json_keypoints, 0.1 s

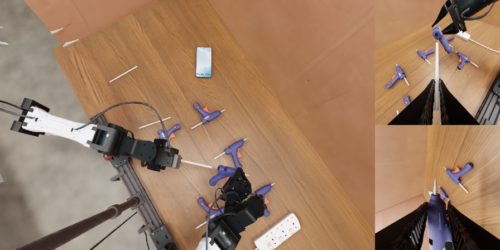R 368 -117 198, 59 52 -61, -57 -27 -78, 31. L 215 32 226, 57 -55 -61, -69 -72 0, 6. Camera 218 -18 999, 11 17 -98, 85 -52 1
{"right": {"points": [296.8, -179.4, 271.1, 382.5, -109.8, 217.7, 353.6, -123.4, 177.9]}, "left": {"points": [146.9, 98.1, 299.0, 206.5, 22.9, 225.9, 224.4, 41.4, 225.9]}}

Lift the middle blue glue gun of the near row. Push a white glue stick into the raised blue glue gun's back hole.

{"right": {"points": [296.7, -179.1, 271.2, 373.6, -113.7, 205.6, 362.3, -119.1, 190.0]}, "left": {"points": [155.4, 90.4, 317.5, 218.8, 16.4, 246.7, 232.5, 30.9, 246.7]}}
